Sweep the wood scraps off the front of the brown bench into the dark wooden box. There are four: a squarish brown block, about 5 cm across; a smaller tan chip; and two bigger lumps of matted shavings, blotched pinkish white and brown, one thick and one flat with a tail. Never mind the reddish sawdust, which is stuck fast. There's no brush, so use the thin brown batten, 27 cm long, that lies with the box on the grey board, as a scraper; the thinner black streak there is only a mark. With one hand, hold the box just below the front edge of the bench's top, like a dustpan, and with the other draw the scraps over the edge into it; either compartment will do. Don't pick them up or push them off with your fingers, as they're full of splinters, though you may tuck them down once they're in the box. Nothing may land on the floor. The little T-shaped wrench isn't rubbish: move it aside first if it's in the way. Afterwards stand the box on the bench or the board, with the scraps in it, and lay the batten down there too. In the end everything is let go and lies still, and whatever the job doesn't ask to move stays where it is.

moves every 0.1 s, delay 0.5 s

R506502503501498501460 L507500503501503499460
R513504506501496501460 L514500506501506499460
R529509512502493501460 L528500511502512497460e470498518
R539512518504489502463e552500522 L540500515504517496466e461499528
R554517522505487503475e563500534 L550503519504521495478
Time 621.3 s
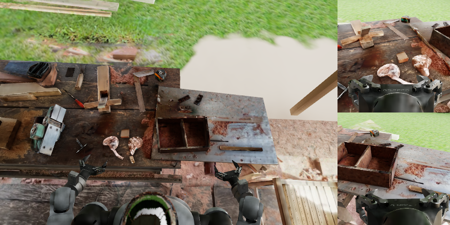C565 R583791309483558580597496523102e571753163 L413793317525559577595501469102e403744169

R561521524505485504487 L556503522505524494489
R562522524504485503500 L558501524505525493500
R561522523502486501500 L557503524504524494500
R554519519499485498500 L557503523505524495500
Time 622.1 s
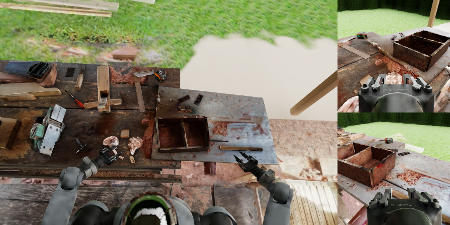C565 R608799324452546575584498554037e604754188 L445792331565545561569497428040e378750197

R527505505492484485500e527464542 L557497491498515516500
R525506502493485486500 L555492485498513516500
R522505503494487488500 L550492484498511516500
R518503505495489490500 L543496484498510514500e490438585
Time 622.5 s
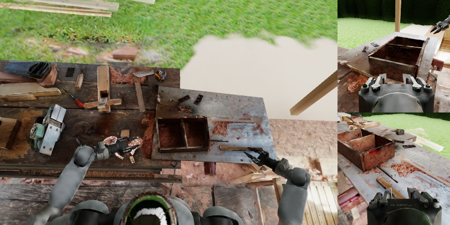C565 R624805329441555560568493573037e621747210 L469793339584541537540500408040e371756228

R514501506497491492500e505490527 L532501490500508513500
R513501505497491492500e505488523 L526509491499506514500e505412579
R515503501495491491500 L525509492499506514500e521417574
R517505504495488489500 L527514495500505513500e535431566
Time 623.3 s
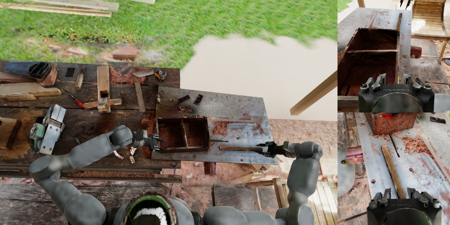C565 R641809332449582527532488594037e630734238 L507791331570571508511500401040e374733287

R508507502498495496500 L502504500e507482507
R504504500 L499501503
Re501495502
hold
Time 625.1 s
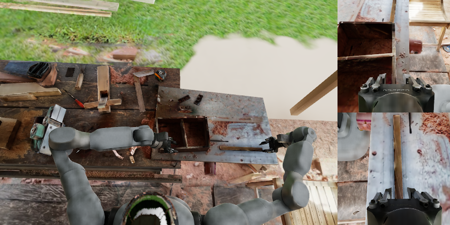C565 R650820335465593507503493600037e628729257 L524805330560580504505501400040e394715312

R499501501500499500463 L500503499500499500460e506490504
R499501500500499500475 L499501501501500501472
R500501500500500500479 L499500499500500500489
R500501500500500500479 L499500499500500500489
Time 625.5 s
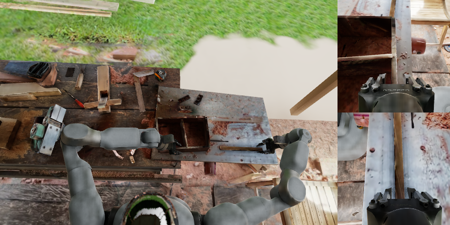C565 R650826335465594507503494600037e627730260 L530815331560580504505501400040e403716317

R500501500499500500479 L499500499500500500489
L500497500
L500493500
L500485500
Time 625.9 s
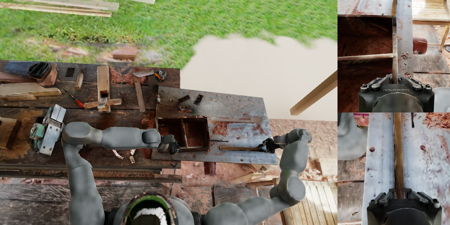C565 R650827335465593507503494600022e627730260 L530816332560580504506501400011e405714318

L501478501e502475503
Re502493500 L504477502e505472504
Re503492500 L506480505502501499490
R501501498 L505489503
R501501498 L505493502
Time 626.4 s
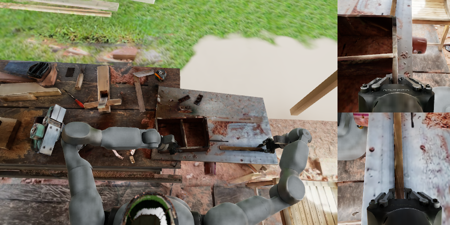C565 R650827335465593507503494600022e627730261 L529815331559581504506500400011e404713318

R501500498 L505493502
R501500498 L504493503
L505493503
L504494502
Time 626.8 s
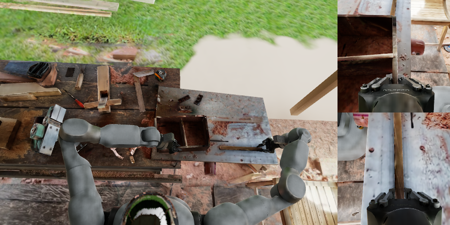C565 R650827336465593506503494600022e627728262 L529810331558581503506500400011e405706318

L503496501
L502497501
L501499501
hold
hold
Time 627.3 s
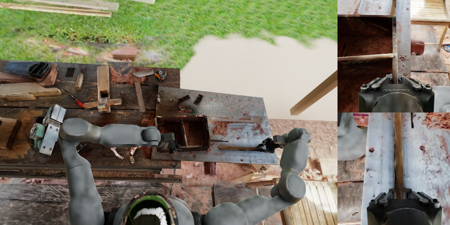C565 R650827336465593506503494600022e627728262 L529809331559581503506500400011e405705318

hold
R495500499500500501490 L493499498
R490499498501500503490 L486498496
R479498497501500507490 L471498490500501500490
R470497497501500509490 L459498483e466484484
R463496497502499511490 L446499476499502500490e455484475
R458496496502499513490 L440499473
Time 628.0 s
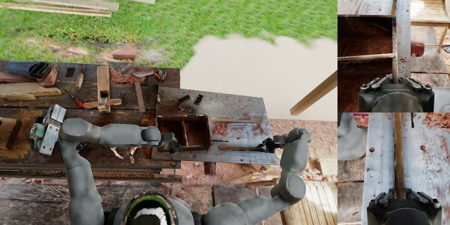C565 R650827335465593506503494600022e628728261 L530808331559580504506500400011e404705318

R457497496502499513490 L437502472498502500490
R457497495501499513490 L439502471
R457498493501499512490 L440501472498501499490
R458499493501500510490 L439501472498501499490e449506435
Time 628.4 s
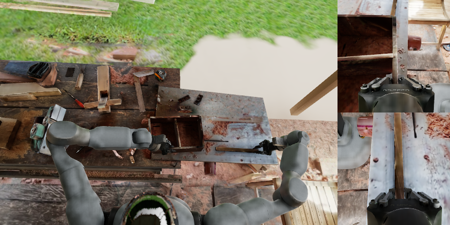C565 R641826332456589506504495600022e629728257 L517806327560580504505502400011e393701312

R460500490501500507490 L439501472498501500490e453512426
R459499488501499505490 L441501472498501499490
R459498485 L444500469
R459497484 L445500468
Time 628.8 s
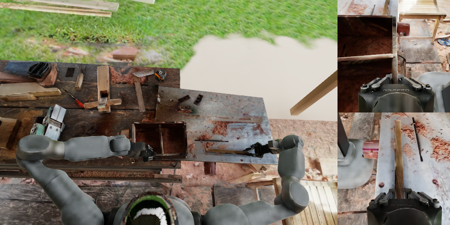C565 R624825329440580507504495600022e630729252 L491806317561579503502502400012e372698293

R460489487 L449500464498500499490
R459481492 L453500461
R457472507497498500490 L455499460e507501420
R455468515493498499490 L455499459e513489429
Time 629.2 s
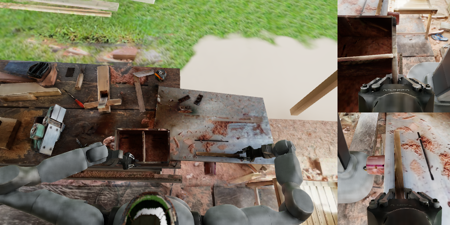C565 R609825324433574508506495600022e632727244 L466806306561579501500501400012e356702261

R448469531490498499490 L455500455
R445474536487497499490 L456500455
R440480542486497499490 L461501452
R443485544485498498490 L464501450e525468456
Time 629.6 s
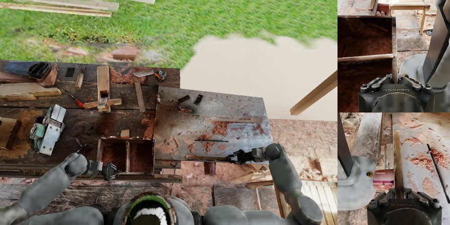C565 R594822318434575505505498600022e634722239 L444806292561579500499501400012e353709223

R442489543486498498490 L474508451e519467471
R443491543487499498490 L479516456
R444492542491500497490 L491529467
R448492541495499495490 L498540477
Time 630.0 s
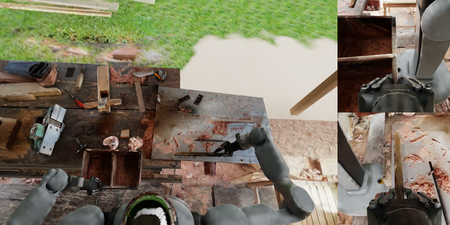C565 R573813325437576488503519598022e630727251 L426806274561579500498501400012e362704197

R445492540501499495490 L509547489e482510527
R444492541506499495490 L516551495e476514539
R444492540512498496490e474488530 L526545496
R442491540517498495490e477486525 L532539495
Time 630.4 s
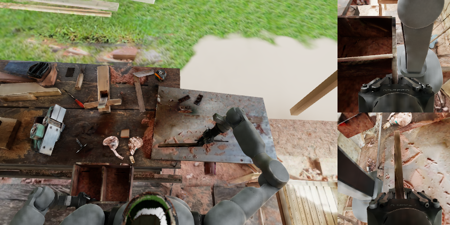C565 R549810339440574470503539592022e617732278 L415811256561579500498501400012e369696186

R444494537519497495490 L540527497
R442497535520496496490 L544519498e486514539
R449503530518497497490 L542510498e488509537
R454506525516497499490 L537504497
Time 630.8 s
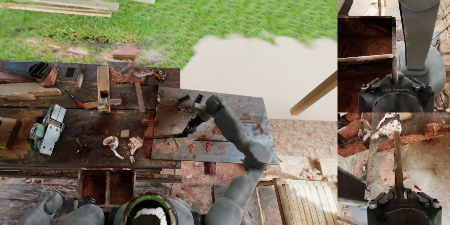C565 R526808354447580472505536593022e602730296 L418830254561579501499502400012e363701195

R469508517511498500490 L525501495
R479505511507499500490 L518498496
R490500508504500500490 L510499495
R494497504 L506499495
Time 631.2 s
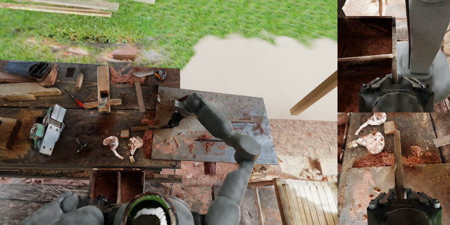C565 R504809368453588493504510599022e593729303 L432842257561579501500501400012e357709208

R497496503 L504499494
R497496503 L504499494
R497496503 L504499494
R498496503 L503499494
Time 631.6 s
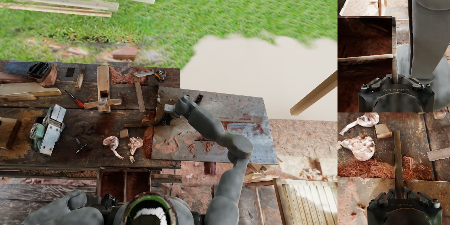C565 R494813374455589504502496600022e587732305 L440843258561579500499501400012e355712214

R498496503 L502499495
R498497502 L501499497
R499497502 L501499498
R500498501
hold
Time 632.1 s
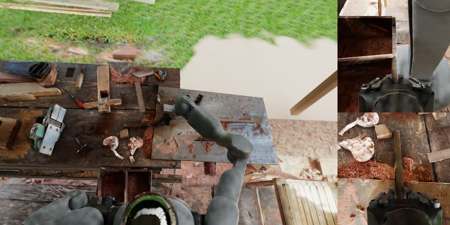C565 R493813374454589505502496600022e587732305 L441842258562579500499501400012e355712214

hold
hold
R497504501500499503490 L500500501
R495509502501499505490 L500500501501501500490
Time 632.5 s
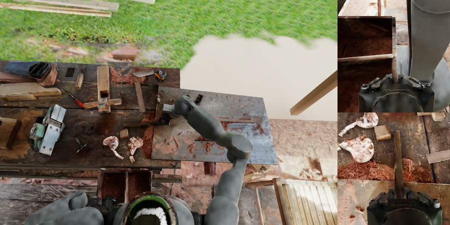C565 R493813374454589505502495600022e586732305 L441842257562579500500500400012e355712214

R495518502500501506490 L500501502
R493522500499500507490 L500500502501501499490
R497518492499500505490
R499513485
R500506473
R500502463
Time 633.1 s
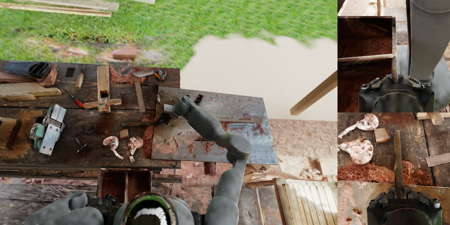C565 R491814375450586506501494600022e586734305 L441842256562579499499500400012e355712214

R500501457
R498501456
R496500455
R495500455
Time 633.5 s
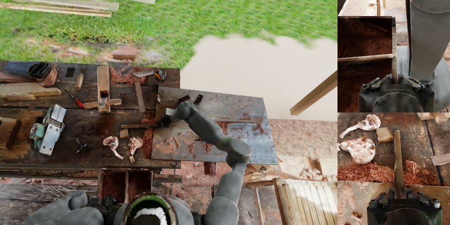C565 R490820372445583505501495600022e588739301 L441842257562578499498501400012e355712214

R495500456
R495500456
R495500456
R494500456
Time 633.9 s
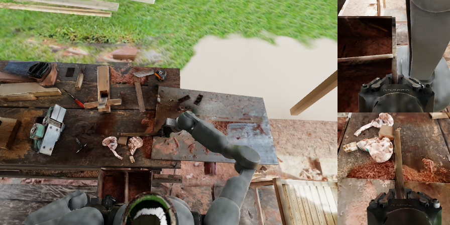C565 R491821356445583505502495600022e598741294 L441842257562578499498501400012e355712215

R494500456
R495500455
R495500456e512498485
R495500457e512490492
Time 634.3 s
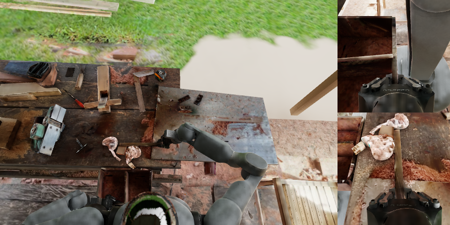C565 R490821340445583505502495600022e605743286 L441842257562578499498501400012e355712215

R497501460
R498501463
R498500466
R498500467
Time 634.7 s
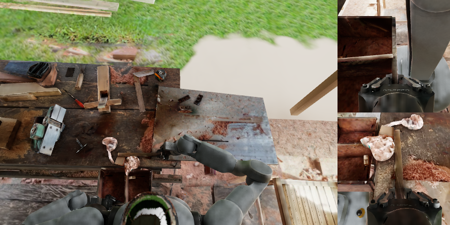C565 R489820323445583506502494600022e610745280 L441842257562578499498501400012e355712215

R499490477
R500480484
R499472508
R498470522501499500490
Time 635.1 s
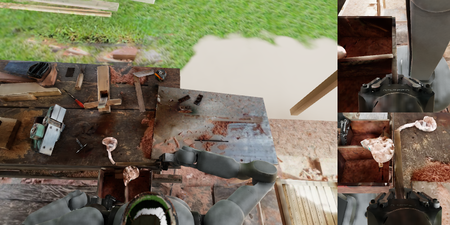C565 R487820309444583505502495600022e613739279 L441842257562578499498501400012e355712215

R492480543502500501490
R487492555501501502490
R484501562500501502490e475487533
R483504565500501502490e471486534
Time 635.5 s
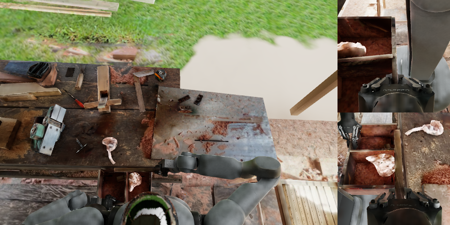C565 R487814301444583504502496600022e614731283 L441842257562578499498501400012e355712215

R486507566501501501490
R485508565
R485507565500501501490
R483505566501501502490
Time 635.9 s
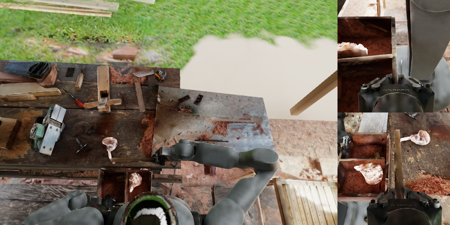C565 R481807317442581504501495600022e609724291 L441842257562578499498501400012e355712215

R488513557
R490519545
R496522525
R500522510
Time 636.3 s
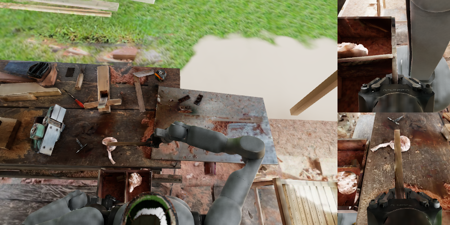C565 R472809342439579504501496600022e596722303 L441842257562578499498501400012e355712215

R502514501
R502506499
R502502500
R501502500
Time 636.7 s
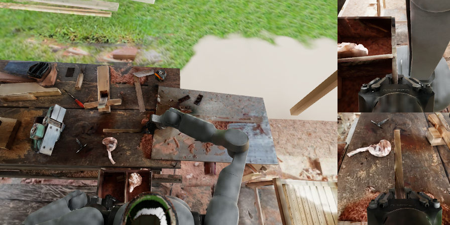C565 R465813361438578505502494600022e583724310 L441842257562578499498501400012e355712215

R501502500
R502502500
R501502500
hold
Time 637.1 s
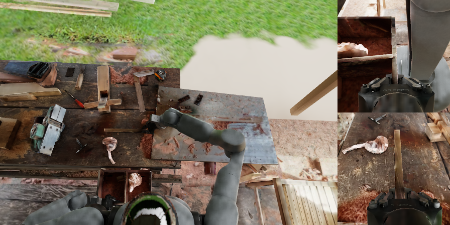C565 R465817363438578505502495600022e580726310 L441842257562578499498501400012e355712215

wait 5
R500505499 L492500501
R500510499 L483500502
R500517497 L477502501501500500490
R500520497 L476503500
R499515488 L485502499
R499508480 L493502500e499497503
R497502468 Le499498504
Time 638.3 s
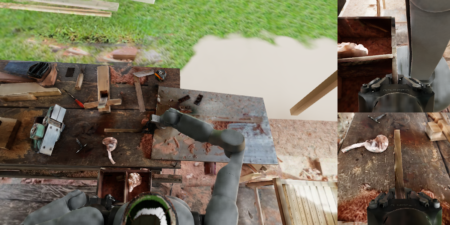C565 R466818363438579505502495600022e580726310 L440842257563578500498501400012e355712214

R496501460
R494500456
R494499455
R495499455
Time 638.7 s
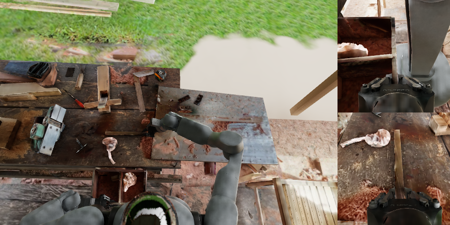C565 R465825360438579506502495600022e580730309 L433842257563578500498502400012e356710212

R495499455
R495499455
R495498455
R495498456
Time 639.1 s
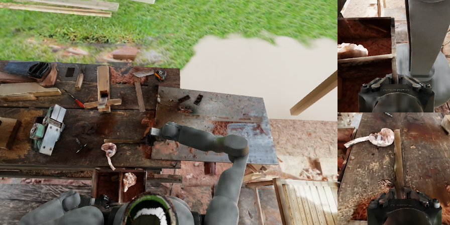C565 R465825345439579506502494600022e586731306 L433843257563578500498502400012e355709213

R495499457
R495499460
R496498462e502497500
R496497466e500493504
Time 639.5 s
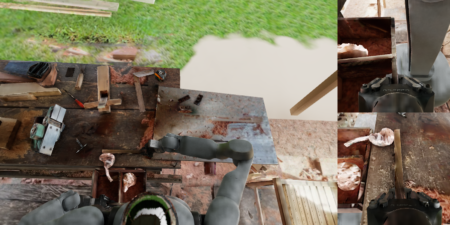C565 R464825329439579506502494600022e591734302 L433843257563578500498502400012e355709213

R497497469
R499489476
R501481482e503484505
R515472499e514467504
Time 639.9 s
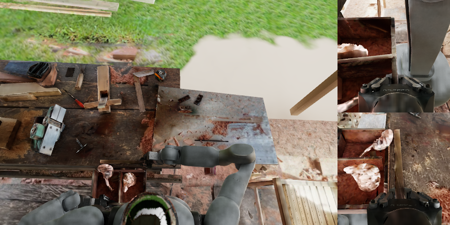C565 R463825313439579506503495600022e594737299 L433843257563578500498502400012e355709213

R527469510501501500490
R545478520
R554485522501502501490e541462472
R561493527501503501490e540466465
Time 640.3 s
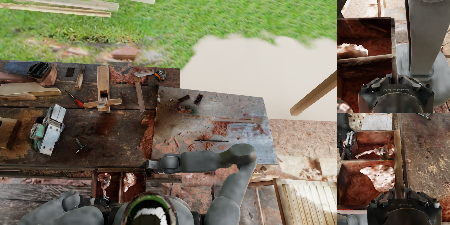C565 R463823302439579505502495600022e596735299 L433843257563578500498502400012e355709213

R562498525501503501490
R563501528501504501490
R563502528500504500490
R563502529500503500490
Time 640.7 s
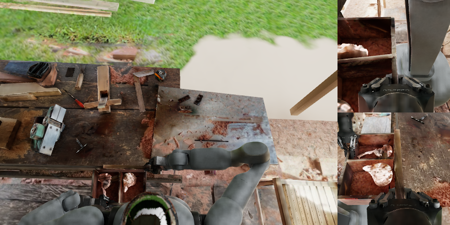C565 R475813306438578506503495600022e606722295 L433843257563578500498502400012e355709213

R563502529501503501490e519498462
R562502528501504501490e516503465
R558501527501505501490
R542500522501503500490
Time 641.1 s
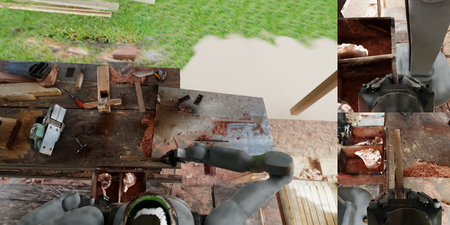C565 R499812316436577507506495600022e620712281 L433843257563578500498502400012e355709213

R529500516
R513499508
R506499505e502503495
R501498502
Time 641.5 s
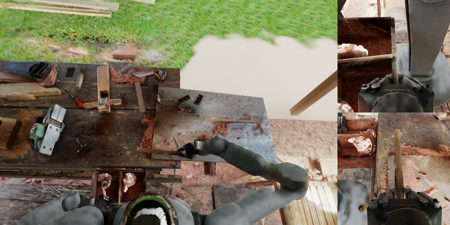C565 R523813327435575509508495600022e628710268 L433843257563578500498502400012e355709213

R501499502
R501499502
R501499502
hold
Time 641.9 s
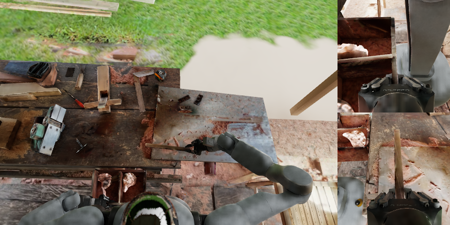C565 R532813332435575511510495599022e629710265 L433843257563578500498502400012e355709213

hold
hold
hold
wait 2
R502500500 L493498498
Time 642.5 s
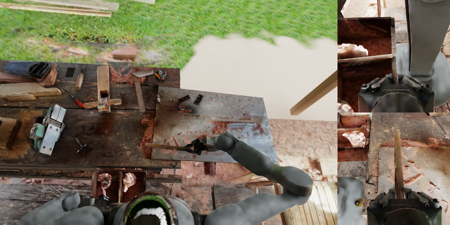C565 R533813332435575511510495599022e630710264 L433843257563578500498502400012e355709213

R504500501 L486497496
R509500503 L472492493
R512500505500501501490 L463487491
R515500507 L464475493
R515500507 L470463496e511468476
R514500507 L483453500e512464479
R515500507 L493448502
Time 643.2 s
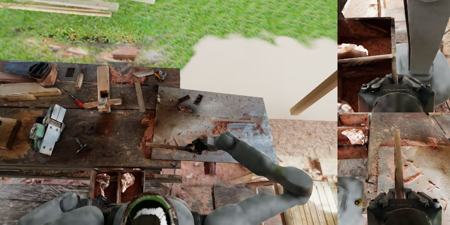C565 R534813333435575511510495599022e630710264 L429841256563577500497502400012e356707210

R515503507 L502455514
R514505507 L506466526
R513507506 L507481541e488500525
R513508505e500507499 L507491549500501500490e481506541
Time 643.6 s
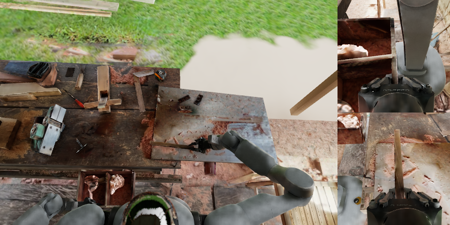C565 R539813335435575511511495599022e630710263 L416829253563578500498502400013e361697200

R512509504e500507498 L507497555
R510508504 L505501555
R507507502 L505503557
R503507501 L505503558501500500490e490512553
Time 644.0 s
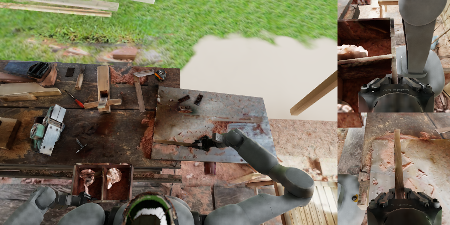C565 R545814338435575512512495599022e630710263 L416813261563578500498502400013e363690197

R500507500 L504504558e493511554
R499507500 L503506558
R499507500 L501509549
R499508499 L500511543
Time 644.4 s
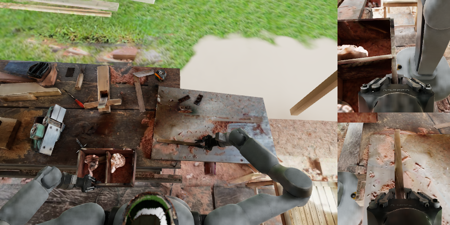C565 R550817340435575512512495599022e630712263 L419811283563577499497502400013e355695215

R500509498 L498513529
R499509498 L497513519
R499508499 L496510508
R499506499 L497506502
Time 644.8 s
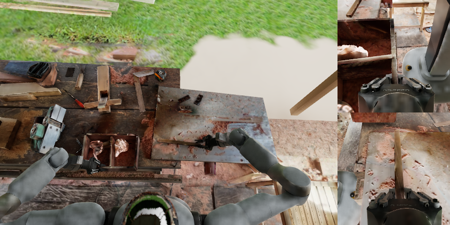C565 R550819341435575512512495599022e629713264 L422813305564577499496502400013e352701236

R500504499500501500517 L497503501500500500516
R499502499500501500517 L497502500500500500516
R499502497500500500514 L497503500499499501514
R499501497500499500505 L495504499499499502505
